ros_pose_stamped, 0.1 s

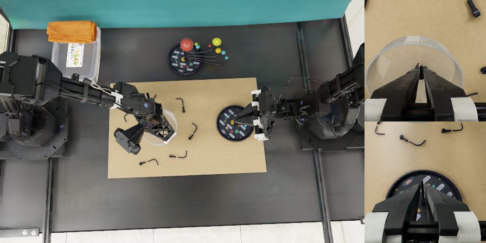R 6 -178 53, 2 86 -51, 100 -3 -1, 1. L -8 89 23, 0 2 -100, 68 73 2, 3. Camera -303 -6 1066, 29 0 -96, -3 -100 -1
right_pose: {position: {x: 0.0064, y: -0.1778, z: 0.0533}, orientation: {x: -0.625, y: -0.603, z: -0.352, w: 0.350}}
right_gripper: {position: 0.0007}
left_pose: {position: {x: -0.0080, y: 0.0891, z: 0.0230}, orientation: {x: -0.367, y: -0.930, z: -0.011, w: 0.003}}
left_gripper: {position: 0.0029}

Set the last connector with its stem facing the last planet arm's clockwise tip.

right_pose: {position: {x: 0.0064, y: -0.1779, z: 0.0533}, orientation: {x: -0.625, y: -0.603, z: -0.352, w: 0.349}}
right_gripper: {position: 0.0000}
left_pose: {position: {x: 0.0163, y: 0.0833, z: 0.0558}, orientation: {x: -0.347, y: -0.938, z: 0.002, w: 0.002}}
left_gripper: {position: 0.0000}
